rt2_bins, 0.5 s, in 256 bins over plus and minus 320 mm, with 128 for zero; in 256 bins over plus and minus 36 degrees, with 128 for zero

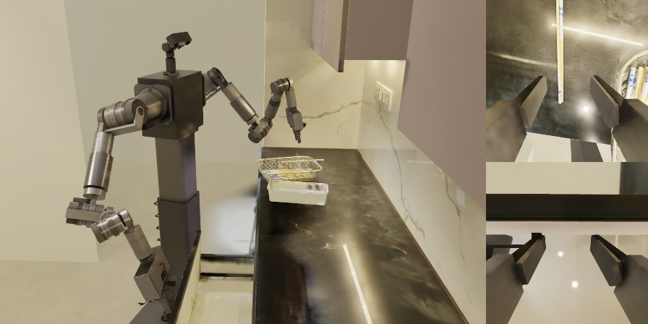R 380 -764 157, 33 10 -94, 29 -96 0, 43. L 487 414 341, 19 9 -98, 48 -88 1, 42. Camera 944 -1678 989, -32 88 -34, 94 34 0

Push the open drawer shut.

0 138 131 128 128 122 128 120 128 128 128 128 128 128 119
